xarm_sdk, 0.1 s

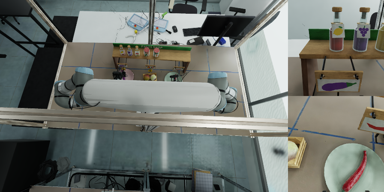R 344 -259 198, 53 0 -85, 14 -99 8, 62. L 447 321 247, 92 -3 -39, -3 -100 1, 62. Camera -233 23 1540, 29 2 -96, 4 -100 -1
right.set_servo_cartesian([344.4, -259.3, 197.9, 174.3, -31.8, 10.9])
right.set_gripper_position(606)
left.set_servo_cartesian([447.1, 321.3, 247.1, 178.9, -66.9, -0.5])
left.set_gripper_position(599)

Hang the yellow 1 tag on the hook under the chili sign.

right.set_servo_cartesian([328.1, -279.8, 212.8, 173.6, -29.6, 10.8])
right.set_gripper_position(599)
left.set_servo_cartesian([447.1, 321.3, 247.0, 178.9, -66.9, -0.5])
left.set_gripper_position(600)
